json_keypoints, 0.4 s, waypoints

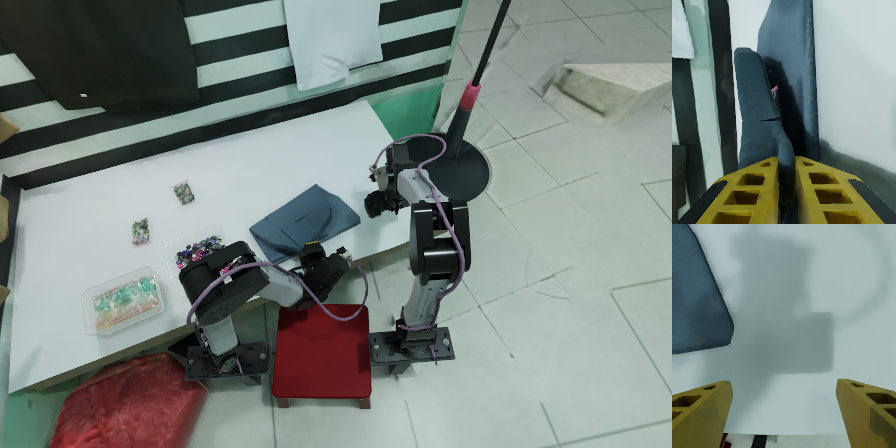R 380 -211 80, 30 11 -95, 32 -95 -1, 70. L 276 1 48, 90 1 -44, -43 -16 -89, 9. Camera -200 -38 949, 52 -3 -85, -7 -100 -1
{"right": {"points": [344.3, -224.1, 193.6, 365.6, -168.2, 80.2, 394.0, -253.5, 79.2]}, "left": {"points": [167.8, -0.4, 100.9, 269.4, -1.6, 35.5, 282.0, 3.0, 61.4]}}

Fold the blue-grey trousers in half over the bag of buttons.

{"right": {"points": [344.3, -224.3, 193.6, 365.7, -168.5, 80.2, 394.0, -253.5, 79.2]}, "left": {"points": [179.7, -6.8, 116.6, 286.9, -16.0, 62.4, 294.4, -10.7, 80.2]}}
